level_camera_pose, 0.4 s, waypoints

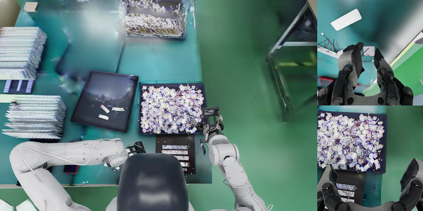R 232 998 376, -10 56 82, 99 2 11, 121. L -171 1159 195, 0 100 0, 39 0 -92, 18. Camera 1220, 0 91 41, 100 0 0
R558749344490556582599502511121 L457790299500600500539500408018

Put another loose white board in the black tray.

L476784332506598520515519403011
